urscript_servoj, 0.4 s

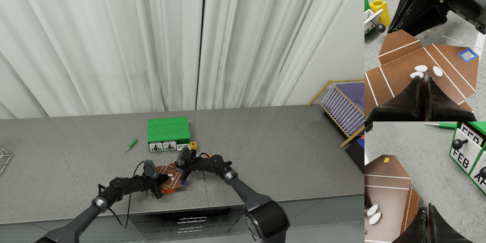R joints 18 95 -63 71 39 -93, 363 -26 94, 35 76 -55, 91 -42 1, 0. L joints -25 85 -47 -86 35 103, 302 21 91, 38 -78 -49, -90 -43 -2, 0. Camera -50 -27 854, 66 -4 -75, -7 -100 0
servoj([0.3063, 1.6536, -1.0988, 1.2319, 0.6856, -1.6233]) # right
rq_move(255) # right
servoj([-0.4291, 1.4819, -0.8213, -1.4925, 0.6090, 1.8006]) # left
rq_move(255) # left

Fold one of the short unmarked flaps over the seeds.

servoj([0.3306, 1.6146, -1.1327, 1.1404, 0.7218, -1.5130]) # right
servoj([-0.4281, 1.5133, -0.7901, -1.4504, 0.5940, 1.7973]) # left
